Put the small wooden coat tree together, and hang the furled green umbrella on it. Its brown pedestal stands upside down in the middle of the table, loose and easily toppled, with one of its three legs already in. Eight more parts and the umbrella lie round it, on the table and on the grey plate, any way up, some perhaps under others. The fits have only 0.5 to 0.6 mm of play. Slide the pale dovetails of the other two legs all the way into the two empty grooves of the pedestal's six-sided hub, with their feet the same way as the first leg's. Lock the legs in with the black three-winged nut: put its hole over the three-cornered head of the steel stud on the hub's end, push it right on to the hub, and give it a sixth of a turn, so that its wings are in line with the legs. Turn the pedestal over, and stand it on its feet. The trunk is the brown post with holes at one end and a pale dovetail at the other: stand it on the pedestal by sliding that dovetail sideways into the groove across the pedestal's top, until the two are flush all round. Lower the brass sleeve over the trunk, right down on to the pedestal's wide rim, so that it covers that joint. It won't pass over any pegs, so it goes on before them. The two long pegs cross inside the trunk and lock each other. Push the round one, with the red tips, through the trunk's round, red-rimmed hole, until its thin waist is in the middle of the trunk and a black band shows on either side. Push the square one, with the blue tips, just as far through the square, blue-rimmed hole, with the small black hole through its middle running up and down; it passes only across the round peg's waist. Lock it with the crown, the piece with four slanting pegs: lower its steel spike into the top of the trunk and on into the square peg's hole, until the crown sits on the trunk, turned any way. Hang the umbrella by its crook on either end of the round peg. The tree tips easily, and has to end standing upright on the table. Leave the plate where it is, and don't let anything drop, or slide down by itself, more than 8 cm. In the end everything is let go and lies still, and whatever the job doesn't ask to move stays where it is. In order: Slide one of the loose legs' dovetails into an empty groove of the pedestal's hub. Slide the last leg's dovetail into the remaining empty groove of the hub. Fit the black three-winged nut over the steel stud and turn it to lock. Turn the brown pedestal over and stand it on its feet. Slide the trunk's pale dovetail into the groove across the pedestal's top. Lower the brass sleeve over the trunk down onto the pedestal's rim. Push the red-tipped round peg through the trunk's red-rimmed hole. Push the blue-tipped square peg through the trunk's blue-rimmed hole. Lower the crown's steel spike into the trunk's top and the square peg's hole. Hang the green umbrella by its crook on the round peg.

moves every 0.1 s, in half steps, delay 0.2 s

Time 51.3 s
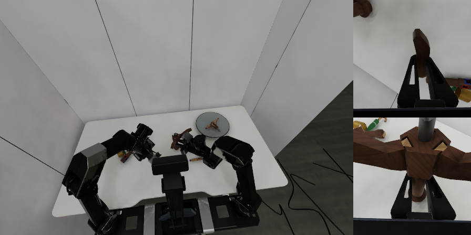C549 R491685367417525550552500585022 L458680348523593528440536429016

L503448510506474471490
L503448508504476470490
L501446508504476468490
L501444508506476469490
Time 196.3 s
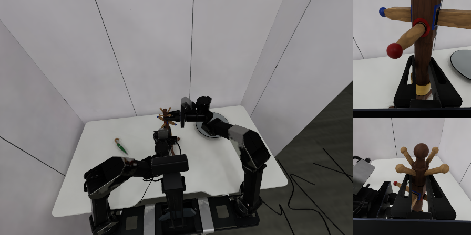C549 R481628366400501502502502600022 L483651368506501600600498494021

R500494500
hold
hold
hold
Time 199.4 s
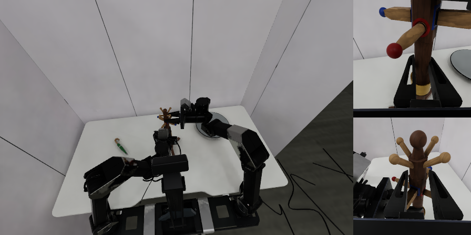C549 R481633367400505502502506600035 L483651368506501600600498494021

R504466497511500508500 L505506493502500502490
R504472497507500505500 L505506495
R502482498506500503500 L507506495
R502490500 L504506497500502502522
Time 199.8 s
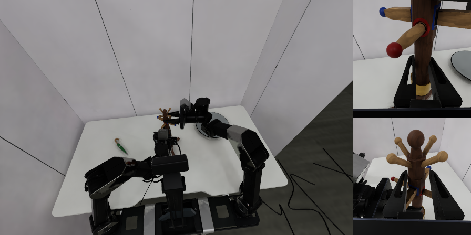C549 R481631366400503501501504600035 L483651368505499600600499495021

L504506497500502502522
L504504499500502500517
L502494500
L500494500
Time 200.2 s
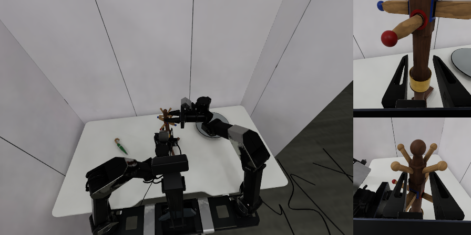C549 R481630367400502502502502600035 L484652367506500600600500494041

L500494500
L500496500
L500496500
hold
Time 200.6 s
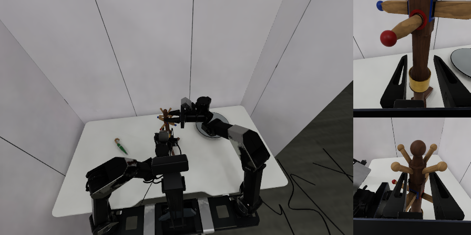C549 R481629367400502502502502600035 L484652367506500600600499494041

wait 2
R516498500 L496498471
R532498500 L494498441
R532498500 L498496443
R546498500 L482508457493502509500
R564500501 L461526462485500520500
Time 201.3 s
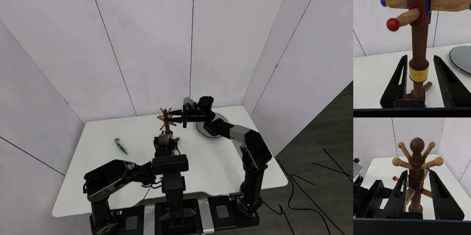C549 R485629367400502502502502600035 L484652359507500600600500493041

R558498506 L460520468487498518500
R558498504 L462522483488498513500
R566500501 L457538492484498512500
R578500504 L450552497481498518500
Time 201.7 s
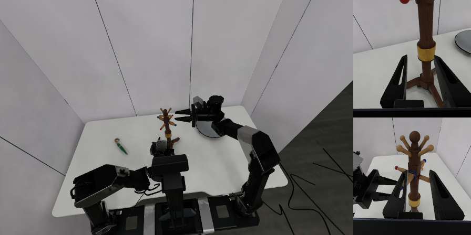C549 R496629367400502501501502600035 L478658354506510599599510493041

R554498503 L464532499488498513500
R553500499 L462532495488498511500
R564502492 L457544492484498512500
R577500494 L445556491480498515500
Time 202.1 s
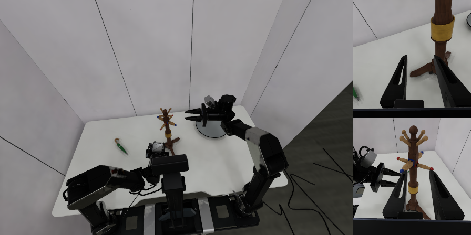C549 R508628367400502501501501600035 L471666354504520598598519492041

R551498495 L463536493487498510500
R520500499 L459534492487496508500
R502502498 L453542488483496510500
R500504498 L441554486478494513500
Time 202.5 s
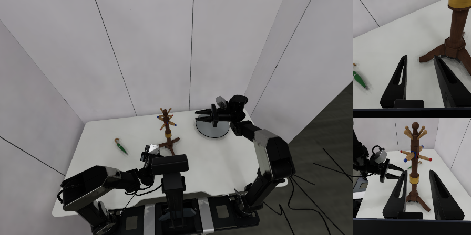C549 R518628366400502502502501600035 L464675352502532595596525490041

L461532491487496508500
L459532492485494506500
L451542489479492507500
L445544491479490509500
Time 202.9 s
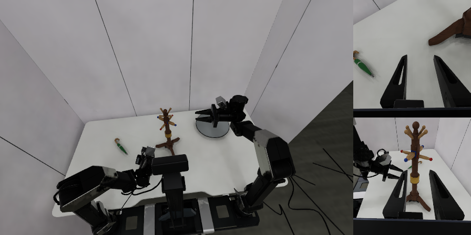C549 R518628366400502502502501600035 L456684350497543590595530489041

L449538507475488503500
L449536521470482498500
L450522544471476492500
L458512559473474488500
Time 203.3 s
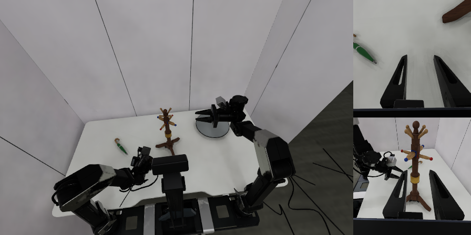C549 R518628366400502502502501600035 L445692350490559580595530490041

L454506560476472487500
L450504558476472485500
L443502551476472483500
L441498549478472483500
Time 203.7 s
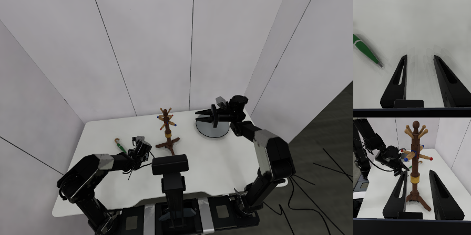C549 R518628366400502502502501600035 L437694360485574565598519501041

L436496540478472481500
L437496536480472481500
L433494529480470481500
L434492523481470479500
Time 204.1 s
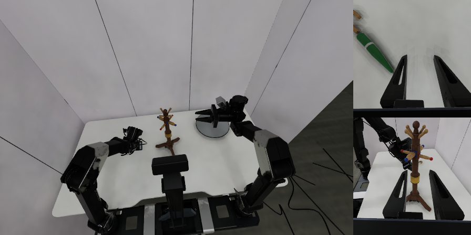C549 R518628366400502502502501600035 L426693367486585550598507516041

L433490519483470478500
L433490515485470478500
L438492508485470480500
L445494505484474482500
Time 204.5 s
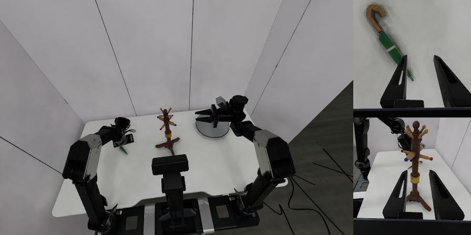C549 R518628366400502502502501600035 L415691370492593537594494535041

L463498503490484487500
L469504502490482487500
L474506497486478484500
L476506501489482488500
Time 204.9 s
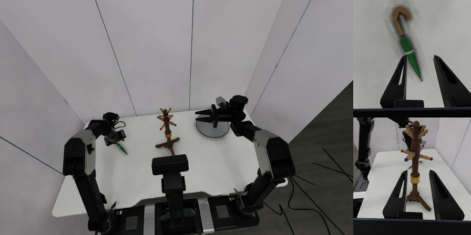C549 R518628366400502502502501600035 L408690370499596529587487548041

L480512499487484488500
L484514496486482486500
L484514498485482488500
L486514498485482488500
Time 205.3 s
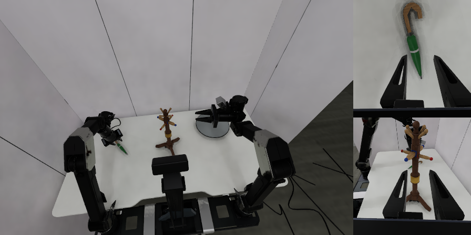C549 R518628366400502502502501600035 L404690369505598521578483560041

L486514496486482486500
L484516496486482486500
L488512498491490493500
L494508501
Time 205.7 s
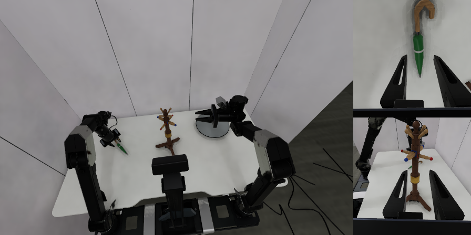C549 R518628366400502502502501600035 L402692368513598513569482570041

hold
hold
hold
L504512503502500500500
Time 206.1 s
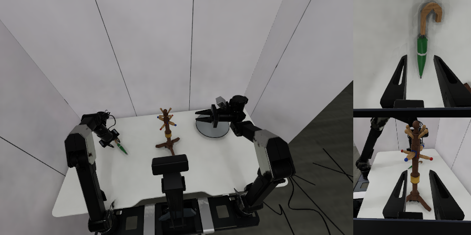C549 R518628366400502502502501600035 L401693368514598512568482572041

L507522505504500501500
L510524503
L510520501502500498500
L508514501
L504512499
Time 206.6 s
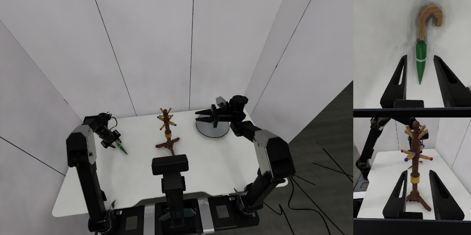C549 R518628366400502502502501600035 L402697370514598514567480571041

L504510501502500500500
L506512501
L506514499502500498500
L504506501
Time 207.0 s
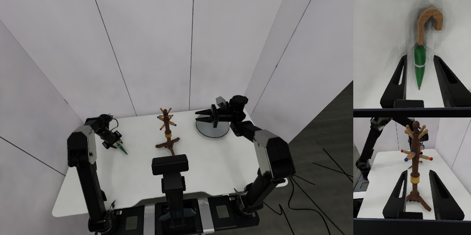C549 R518628366400502502502501600035 L403700370514598515567480571041

hold
L500500498500500500460
L500500498500500500460
L500500498500500500474
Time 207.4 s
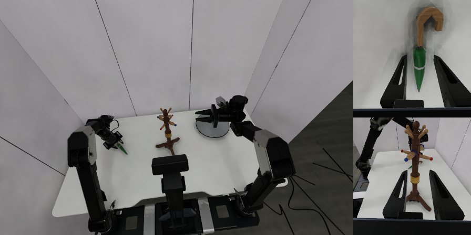C549 R518628366400502502502501600035 L404701371515598516567478571027

L500500498500500500484
L500500498500500500484
L500500498500500500484
hold
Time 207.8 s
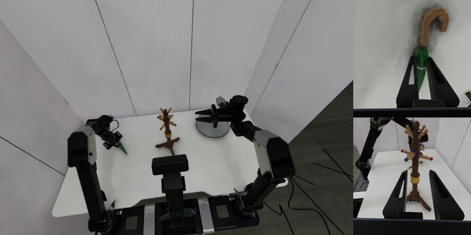C549 R518628366400502502502501600035 L404701371515598516567478571017

hold
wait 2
L504468503502502502490
L509436507505506505490
L525440526519516509490
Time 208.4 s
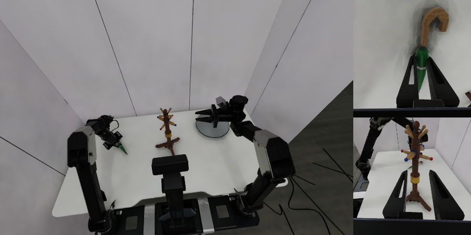C549 R518628366400502502502501600035 L404700369515598514567480571017

L538462533528524514490
L549480527528528516490
L554484521526528514490
L554480519529526512490
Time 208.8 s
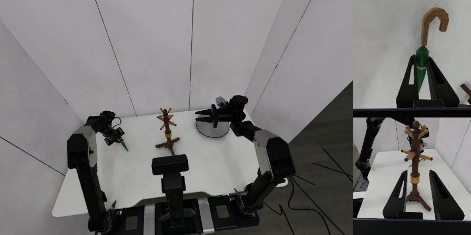C549 R518628366400502502502501600035 L410693375510596527578476558017

L554478517528526514490
L557476514530524514490
L559474512531524512490
L560470506531526510490
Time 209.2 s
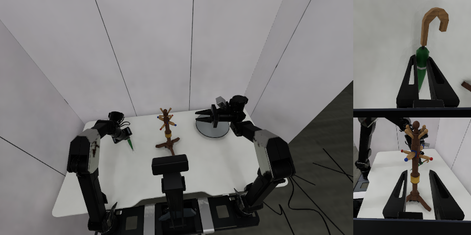C549 R518628366400502502502501600035 L420690379507590543589474539017

L560468504531524510490
L563464496531522508490
L564464492533524508490
L562460488533524508490
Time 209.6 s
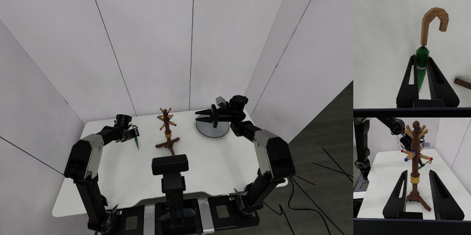C549 R518628366400502502502501600035 L432686380510580559595475518017

L561458482533522507490
L562454476536522505490
L560454472536520505490
L559452464536520503490
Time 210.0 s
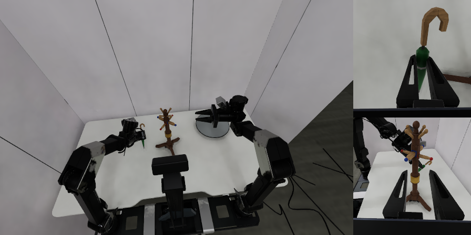C549 R518628366400502502502501600035 L444679377516566573598479498017

L558450459536520501490
L551446450536520501490
L548444446536518499490
L542442439537518497490
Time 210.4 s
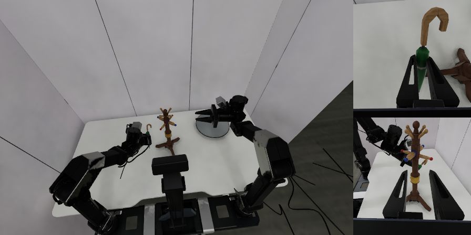C549 R518628366400502502502501600035 L455671370526548584597484480017

L539442433537518495490
L532442428536516491490
L527440423536516489490
L527442431534518486490
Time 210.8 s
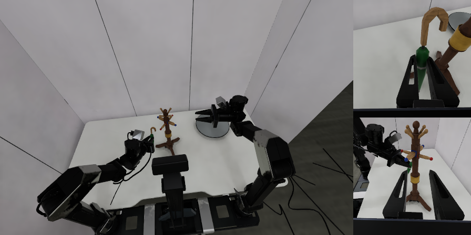C549 R518628366400502502502501600035 L463661358537526589593488465017

L534446442532520484490
L530466474520514489490
L522488501509508495490
L517496512
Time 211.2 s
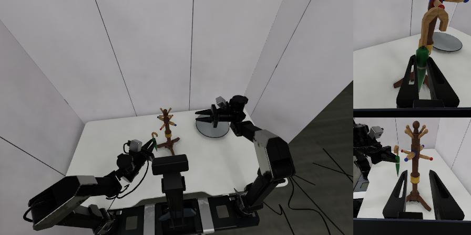C549 R518628366400502502502501600035 L469651347548503588587488452017

L514498516502502498490
L514494514
L512494516502502498490
L514494514504502499490
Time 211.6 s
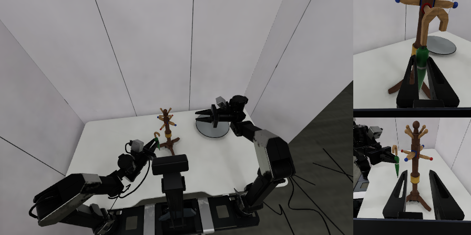C549 R518628366400502502502501600035 L471651349550502586586488450017

L510494513
L507496509
L503496506
L503494504
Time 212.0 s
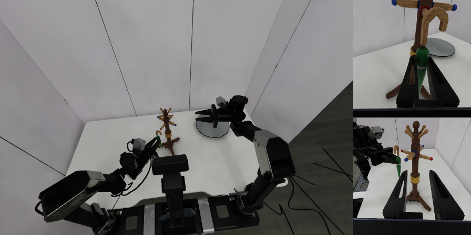C549 R518628366400502502502501600035 L473651351551501586585488449017

L501496504
L501496504
L502496502
L502496502
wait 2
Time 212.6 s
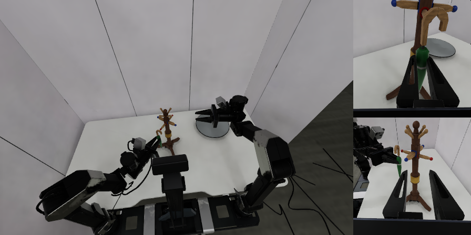C549 R518628366400502502502501600035 L473650351551500586585489449017

hold
L499500504500502498490
L499502508501502496490
L500500512503502496490
L502502512
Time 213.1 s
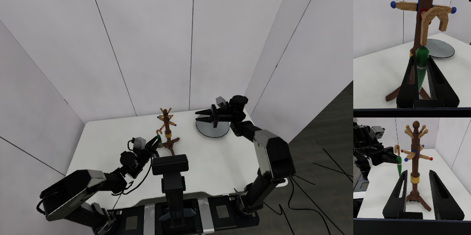C549 R518628366400502502502501600035 L474649352552498585585488448017

L501504508
L499502504
hold
hold
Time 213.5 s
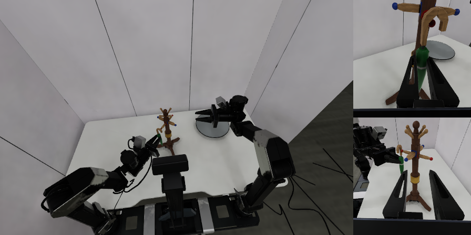C549 R518628366400502502502501600035 L474650353553498585584488447017

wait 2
L507498509
L511498520
L513504524
L511508522
L510508517
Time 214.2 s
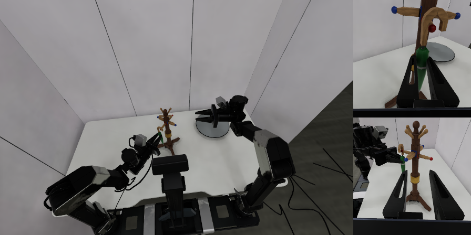C549 R518628366400502502502501600035 L475649356553497585584488447017

L510506515
L508504513
L508504513
L507508509
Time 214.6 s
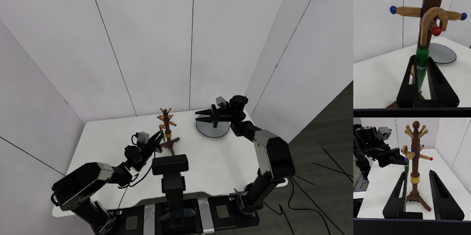C549 R518628366400502502502501600035 L477650359553497585584488447017

L505512507
L501510504
L500508502
L500504500
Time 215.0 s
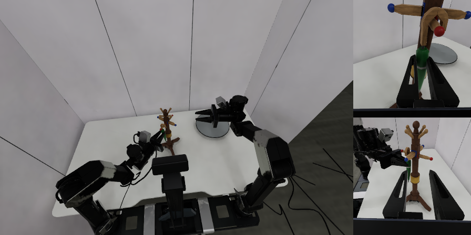C549 R518628366400502502502501600035 L478651361553497585584488447017

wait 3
L500502498500500500514
L500502498500500500514
L500502500500500500511
hold
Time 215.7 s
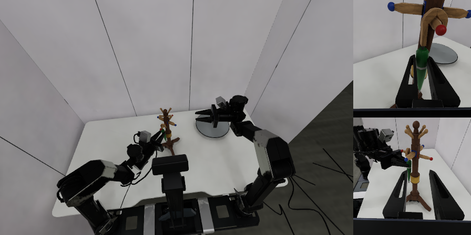C549 R518628366400502502502501600035 L478650361553497585584488447028

hold
hold
hold
hold
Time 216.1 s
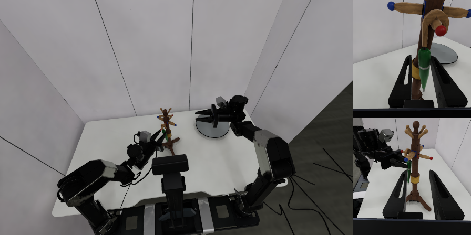C549 R518628366400502502502501600035 L478651361553497585584488447029

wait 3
L485500474
L471498448
L476492456
L474482452
L467486443
L464488437
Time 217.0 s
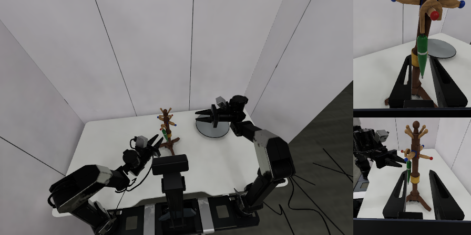C549 R518628366400502502502501600035 L474652353553498585584488448029

L476482456
L478486465
L478494467
L478496469
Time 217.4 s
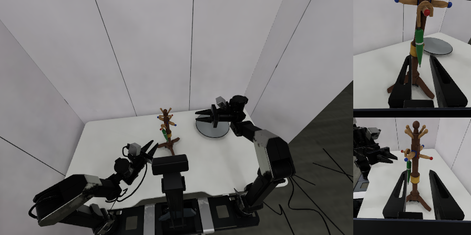C549 R518628366400502502502501600035 L469652344553498585584488447029

L481494473
L485494480
L488496482
L488496484
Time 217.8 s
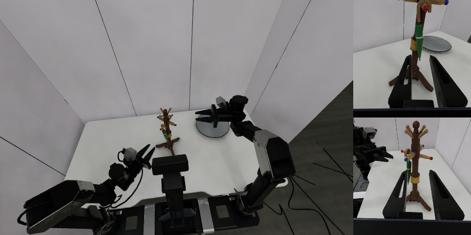C549 R518628366400502502502501600035 L466652339553498585584488447029

L490496485
L490494485
L490496487
L493496491
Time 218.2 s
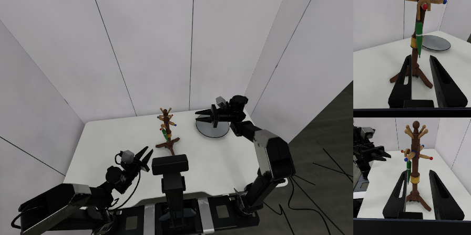C549 R518628366400502502502501600035 L464652337553498585584488447029

L497496496
L498496498
hold
L498496498
